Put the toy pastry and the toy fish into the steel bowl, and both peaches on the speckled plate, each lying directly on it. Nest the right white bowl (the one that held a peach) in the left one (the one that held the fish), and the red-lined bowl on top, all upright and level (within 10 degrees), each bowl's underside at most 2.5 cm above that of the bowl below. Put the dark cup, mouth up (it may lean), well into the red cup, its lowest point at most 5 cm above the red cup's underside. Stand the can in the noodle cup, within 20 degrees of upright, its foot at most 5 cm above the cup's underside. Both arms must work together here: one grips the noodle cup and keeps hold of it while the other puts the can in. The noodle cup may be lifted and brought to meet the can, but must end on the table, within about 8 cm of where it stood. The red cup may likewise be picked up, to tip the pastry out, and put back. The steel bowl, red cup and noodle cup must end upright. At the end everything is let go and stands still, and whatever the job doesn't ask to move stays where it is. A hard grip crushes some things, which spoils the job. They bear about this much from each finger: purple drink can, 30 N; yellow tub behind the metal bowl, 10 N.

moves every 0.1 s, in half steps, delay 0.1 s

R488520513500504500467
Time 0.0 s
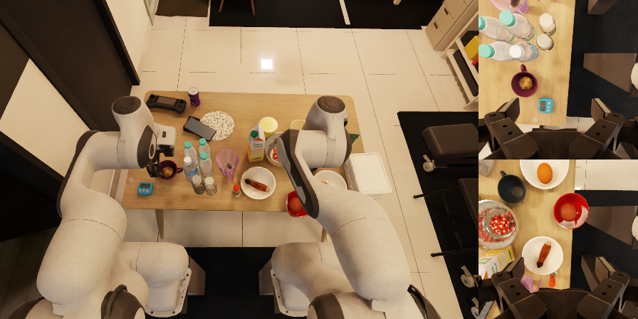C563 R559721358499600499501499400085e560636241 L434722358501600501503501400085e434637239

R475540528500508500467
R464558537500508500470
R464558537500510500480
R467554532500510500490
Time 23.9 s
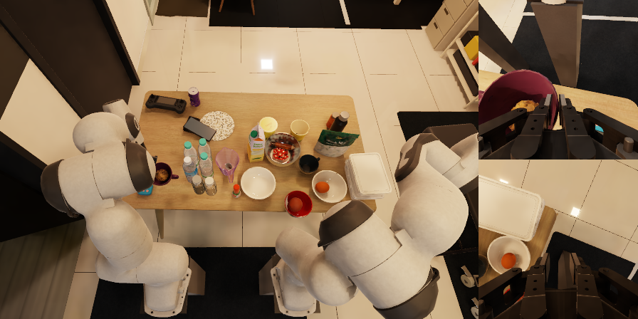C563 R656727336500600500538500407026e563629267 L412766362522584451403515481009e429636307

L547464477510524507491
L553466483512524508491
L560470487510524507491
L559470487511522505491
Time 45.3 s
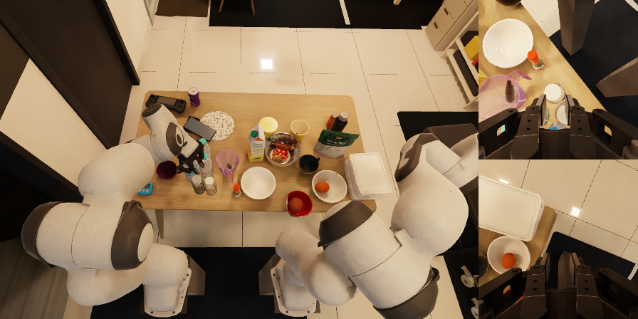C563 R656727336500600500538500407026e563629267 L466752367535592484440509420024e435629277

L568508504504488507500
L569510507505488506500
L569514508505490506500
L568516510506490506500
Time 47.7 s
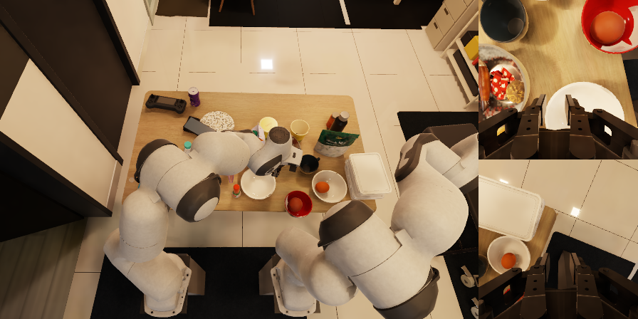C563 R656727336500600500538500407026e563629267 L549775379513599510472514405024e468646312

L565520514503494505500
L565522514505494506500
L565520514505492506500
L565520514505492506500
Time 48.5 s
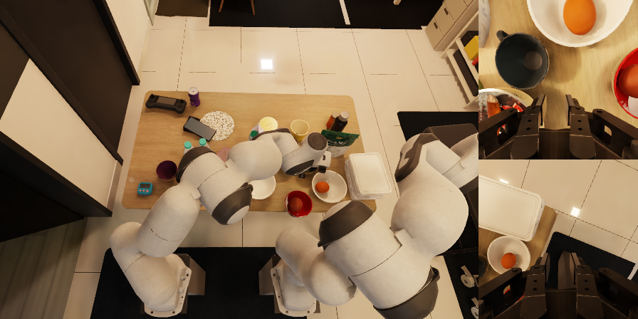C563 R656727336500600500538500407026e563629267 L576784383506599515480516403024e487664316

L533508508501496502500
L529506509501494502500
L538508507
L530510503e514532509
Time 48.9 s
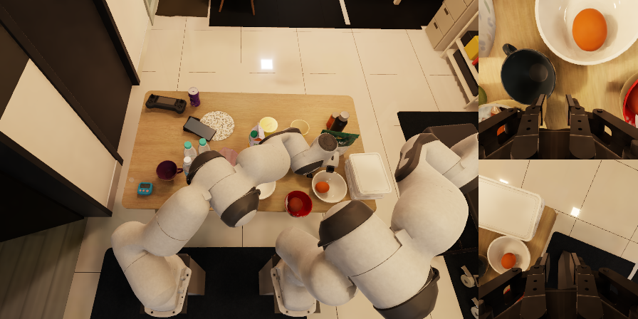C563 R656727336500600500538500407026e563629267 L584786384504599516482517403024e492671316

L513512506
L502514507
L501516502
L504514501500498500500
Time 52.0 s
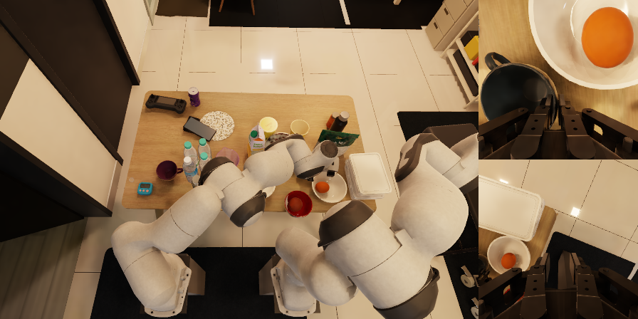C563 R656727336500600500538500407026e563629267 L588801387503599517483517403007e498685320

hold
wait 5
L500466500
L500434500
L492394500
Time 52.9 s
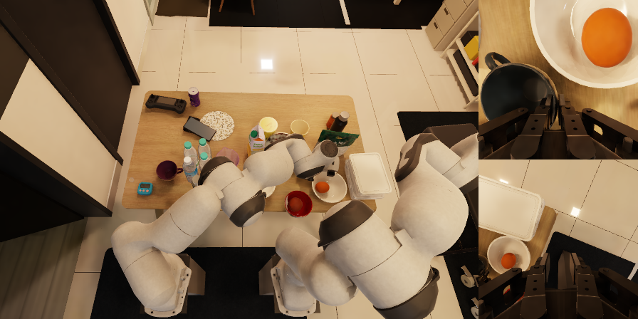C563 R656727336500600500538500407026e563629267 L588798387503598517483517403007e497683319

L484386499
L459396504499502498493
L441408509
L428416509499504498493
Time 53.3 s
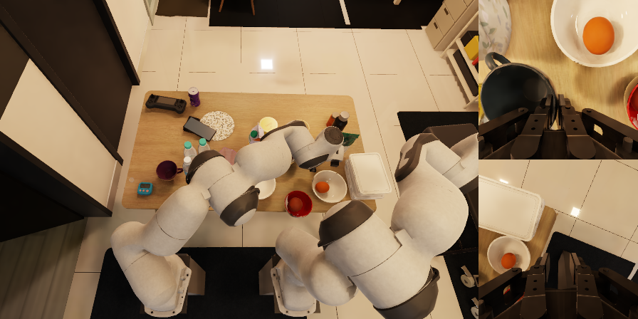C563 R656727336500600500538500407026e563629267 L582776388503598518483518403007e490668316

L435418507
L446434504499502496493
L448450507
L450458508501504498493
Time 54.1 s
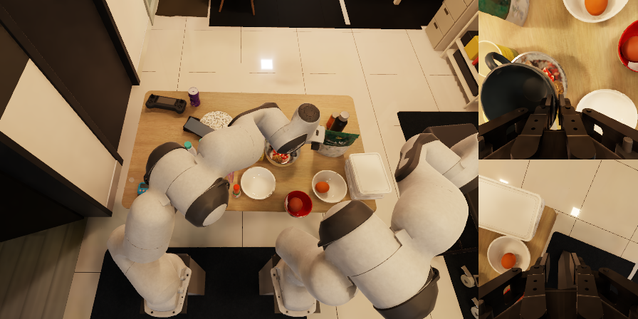C563 R656727336500600500538500407026e563629267 L559751393506598519482520404007e471647310

L446462513499504498493
L446462511
L444460512499504496493
L443462510
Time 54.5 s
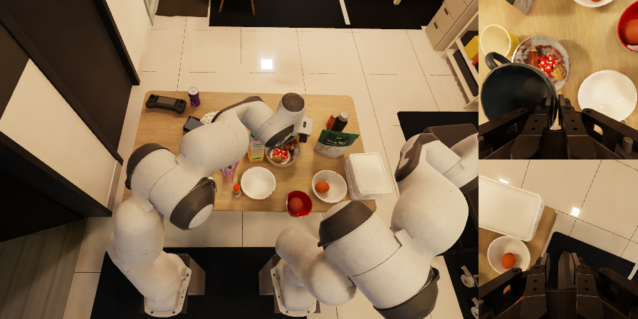C563 R656727336500600500538500407026e563629267 L547743396507598519481520404007e463641306

L442464512
L441468513501502498493
L441470513
L440472513501504496493
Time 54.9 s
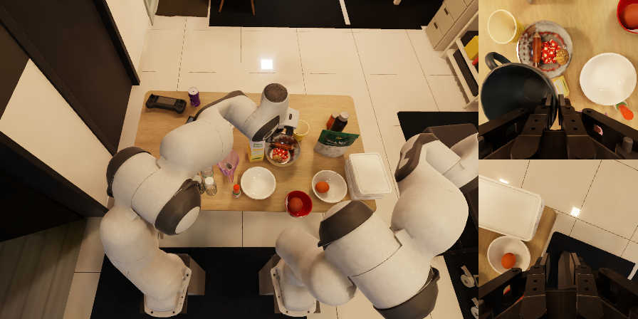C563 R656727336500600500538500407026e563629267 L534736399509598519480520404007e456637302

L439472515
L436476516
L436480516501502498493
L437484514499504496493
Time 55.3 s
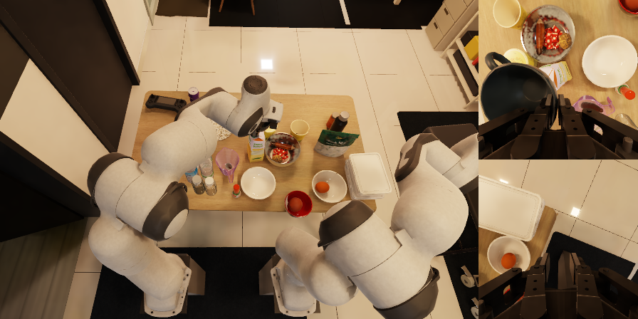C563 R656727336500600500538500407026e563629267 L520731403510598520479521405007e450634297

L437484514
L435486516501504496493
L436490516
L437494514501504496493
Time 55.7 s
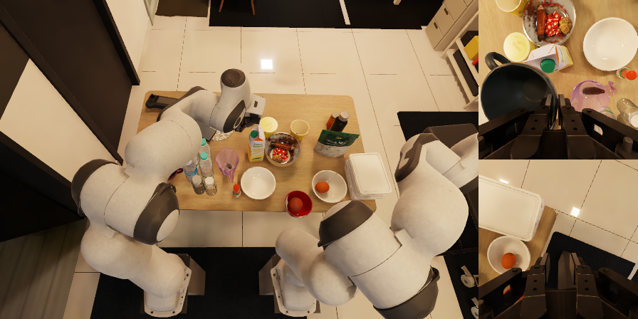C563 R656727336500600500538500407026e563629267 L506729406512597520478522405007e445632294

L435496516
L435498514501502496493
L435500514501504496493
L435502514501504496493
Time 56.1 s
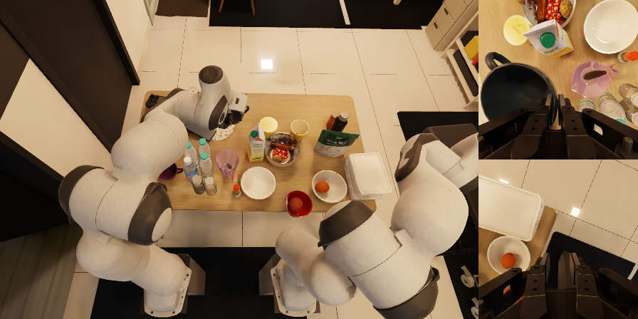C563 R656727336500600500538500407026e563629267 L492729409514597520477523405007e442631292

L435504514
L436508512503504497493
L438510510503504497493
L434514511501504496493
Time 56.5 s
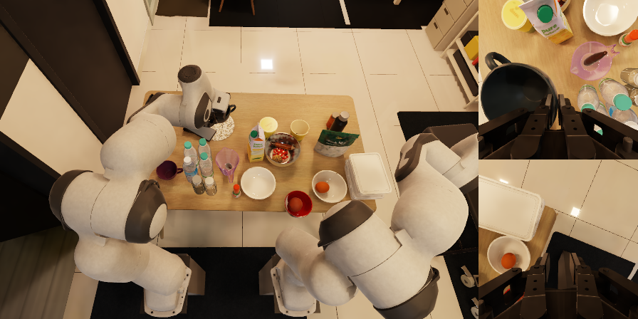C563 R656727336500600500538500407026e563629267 L478731411516597520476524406007e439631291

L436514512501504496493
L440518511
L439524508501502496493
L439526508501504496493
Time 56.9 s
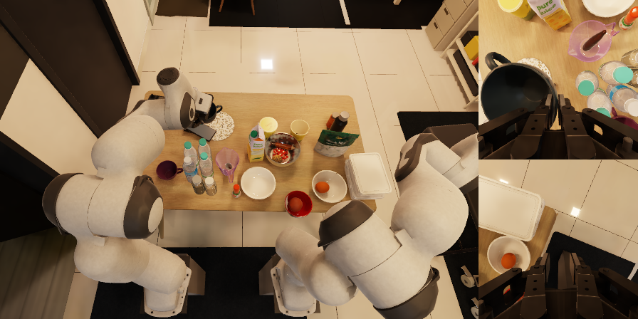C563 R656727336500600500538500407026e563629267 L464735413518596521475525406007e437631292

L439526508503504497493
L440528505503504497493
L443532501
L443532501501504496493
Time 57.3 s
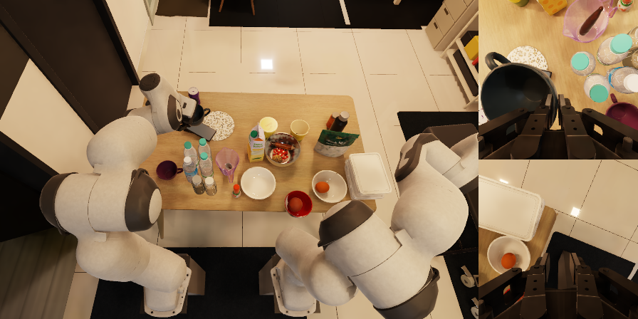C563 R656727336500600500538500407026e563629267 L451741413520596521474526407007e436631294

L443534501
L444536498502504494493
L445538494503504497493
L447540490503504497493
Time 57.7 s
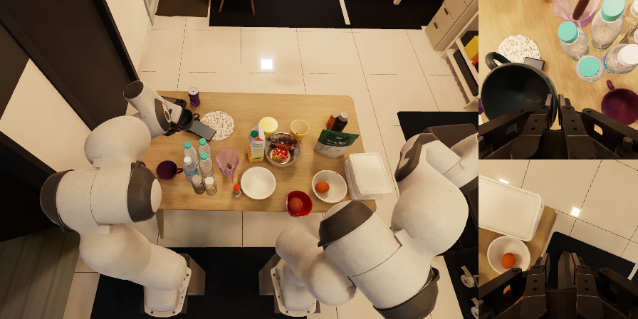C563 R656727336500600500538500407026e563629267 L438748412523595521473527408007e435632297

L451540489503502497493
L455542484502504494493
L453542482
L458542474503504497493
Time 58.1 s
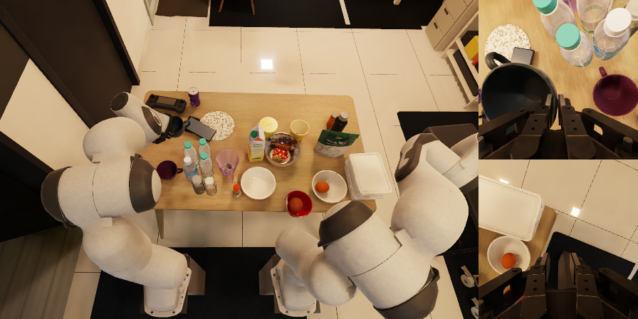C563 R656727336500600500538500407026e563629267 L428757408526594521472528408007e434633300

L460542473
L464544468503504497493
L466542467
L482524484
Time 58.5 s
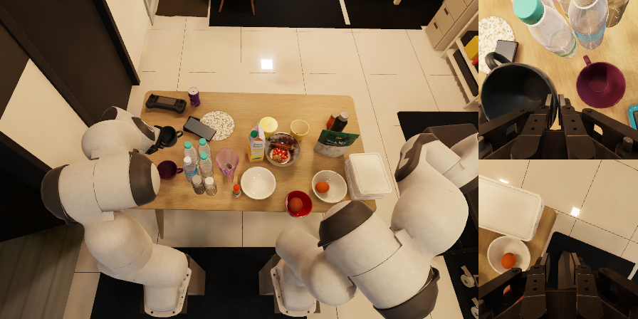C563 R656727336500600500538500407026e563629267 L419766401527594522471529409007e432634303

L487518481503502497493
L491518481
L486524471
L490516484
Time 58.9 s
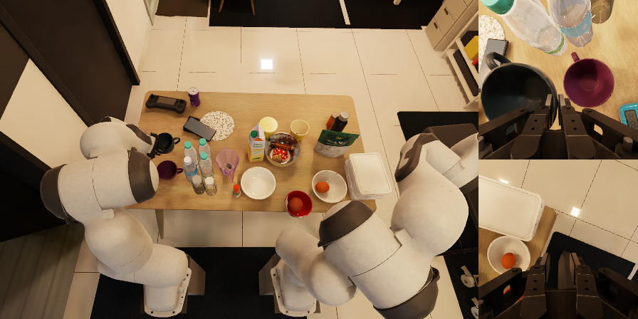C563 R656727336500600500538500407026e563629267 L416771395529593522471531409007e432634304

L495508494
L496508493502502499493
L493510489
L494508492
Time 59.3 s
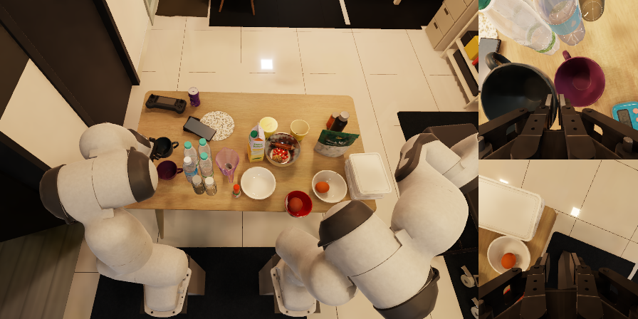C563 R656727336500600500538500407026e563629267 L414774392530593522470531410007e431634304

L497506495
L497508495501502498493
L495508494
L496506499
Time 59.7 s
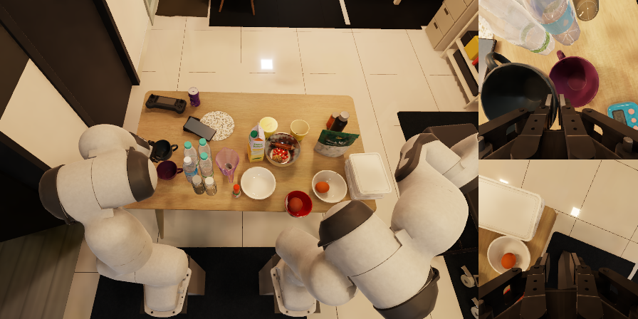C563 R656727336500600500538500407026e563629267 L414776389530593522470531410007e431634304

hold
L503500505
L501498504
L501498504
L501498504
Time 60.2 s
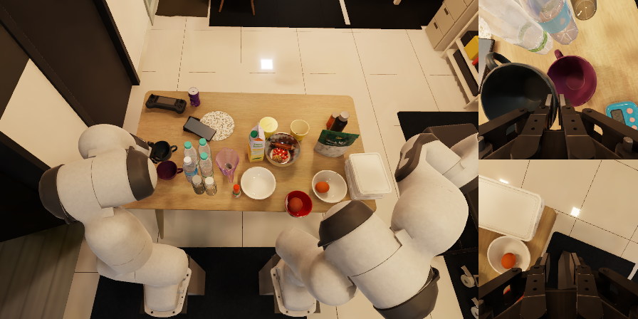C563 R656727336500600500538500407026e563629267 L413776389530593522470531410007e431635304

hold
hold
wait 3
L501512477
L501524454
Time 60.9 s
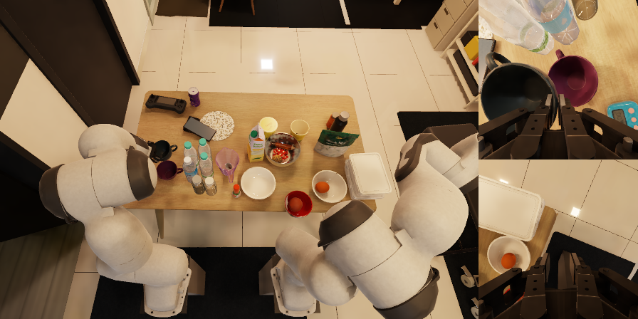C563 R656727336500600500538500407026e563629267 L413776389531592522470532410007e431635305

L502536438
L502530446
L503516470
L499520483
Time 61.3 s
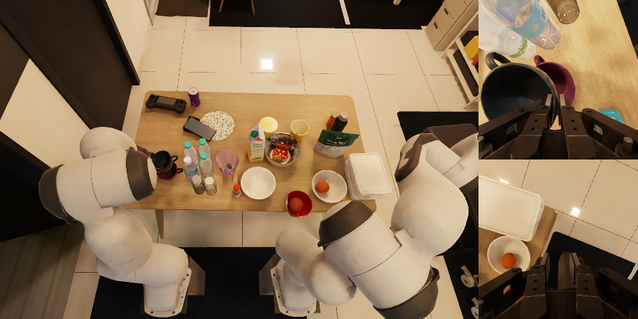C563 R656727336500600500538500407026e563629267 L414783378531593522470531410007e431635305

L500526494
L499534491
L499528498
L498518501
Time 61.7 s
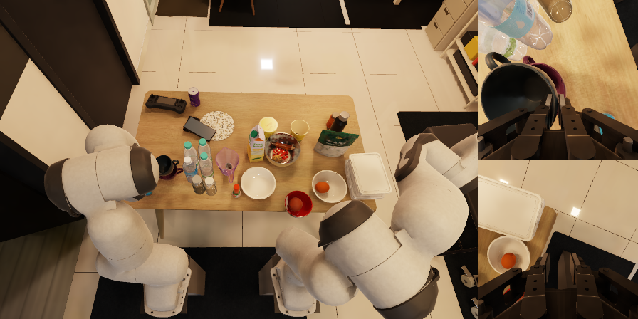C563 R656727336500600500538500407026e563629267 L414788376531593522470532410007e431637309

L498516499
L498516499
L500514500
L498508501
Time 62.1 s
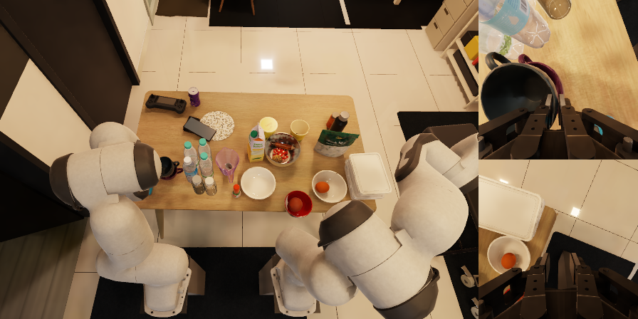C563 R656727336500600500538500407026e563629267 L414791376531592522470532410007e431638312

L498510499
L498510501
L500508500500500500514
L499502502500500500513
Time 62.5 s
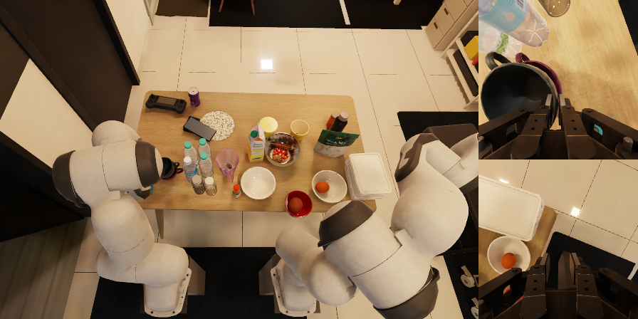C563 R656727336500600500538500407026e563629267 L414793376531592522470532410007e431639314

L500498500500500500513
hold
hold
hold
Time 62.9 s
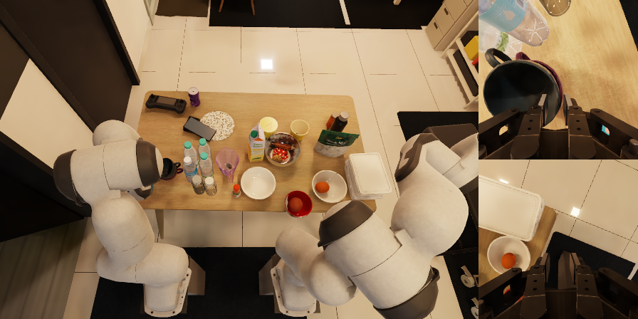C563 R656727336500600500538500407026e563629267 L414793377531592522470532410020e431640315

hold
hold
hold
hold
hold
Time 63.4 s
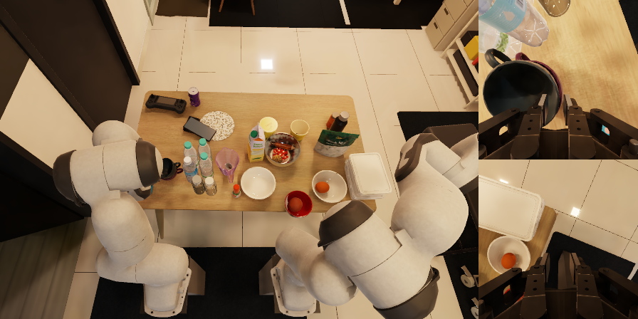C563 R656727336500600500538500407026e563629267 L414793376531592522470532410020e431639313

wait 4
L495470496
L490438493
L505406504500494500500
L526402512498488499500
L553410527495482503500
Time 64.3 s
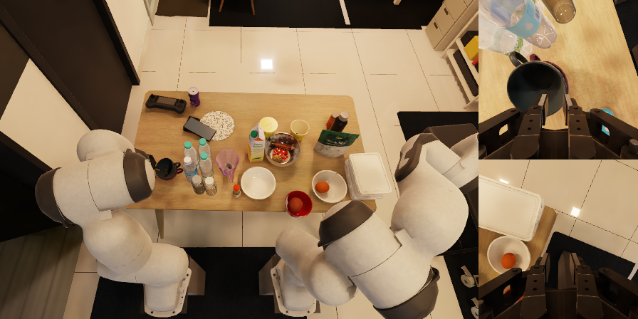C563 R656727336500600500538500407026e563629267 L414780377530592524473532409020e430633301

L560416531494478505500
L559430524495480503539
L555442519495482503539
L549456511495482503536
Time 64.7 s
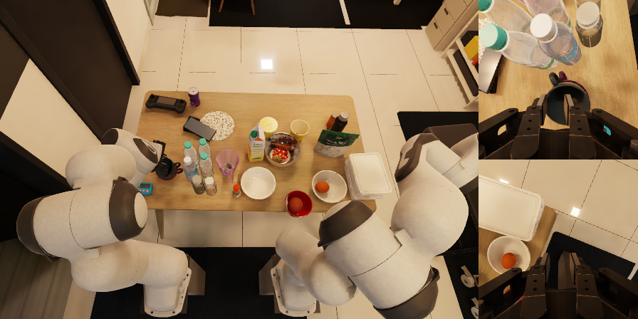C563 R656727336500600500538500407026e563629267 L425763383525593525486529405027e430629284

L551458509495482503527
L555462504495482503517
L558466501495480503508
L563472498496480501500
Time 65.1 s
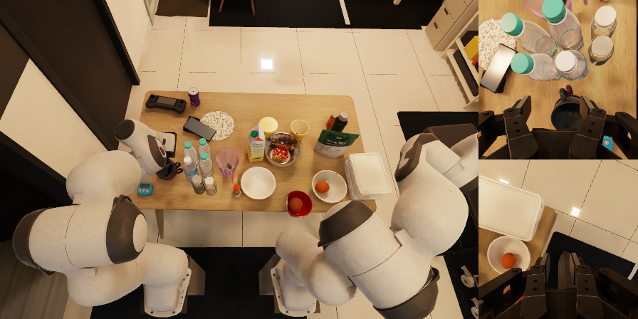C563 R656727336500600500538500407026e563629267 L437754385520595525498526404059e432629276

L564478495496480501500
L564486490495482503500
L566488489495482503500
L567492487495482503500
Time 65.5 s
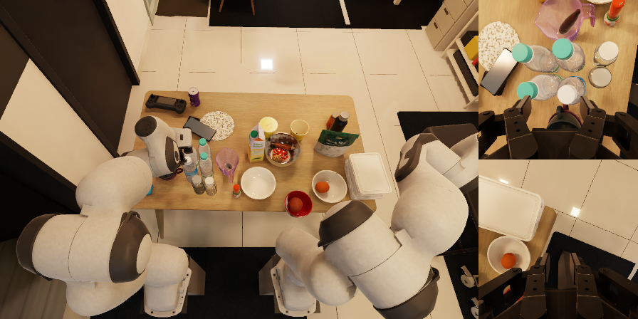C563 R656727336500600500538500407026e563629267 L450750384516595525512524404058e435629271

L567496487496482501500
L565502484495482503500
L566504483496484501500
L566506483497484503500
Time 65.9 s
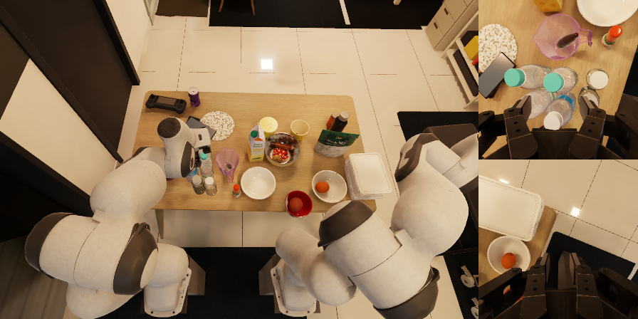C563 R656727336500600500538500407026e563629267 L464749381512596524524521405058e439629269

L564510482498484501500e525502501
L566512483498486501500
L566514483496486501500
L566516483496486501500
